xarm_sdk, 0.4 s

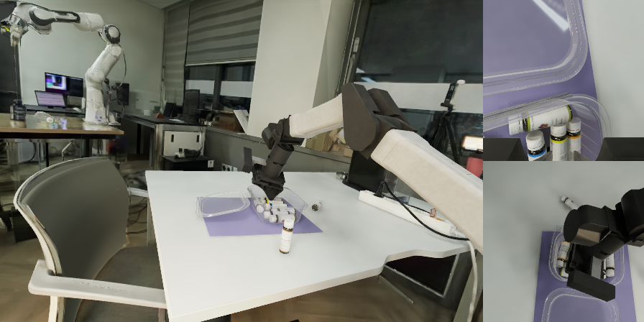R 610 50 51, 45 12 -89, 89 -18 42, 25. Camera -80 371 307, 94 -28 -20, -26 -96 12
arm.set_servo_cartesian([610.4, 49.6, 51.5, 154.5, -10.7, 83.9])
arm.set_gripper_position(291)

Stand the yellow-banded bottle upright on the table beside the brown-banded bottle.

arm.set_servo_cartesian([612.5, 45.5, 43.2, 155.2, -10.3, 83.9])
arm.set_gripper_position(295)
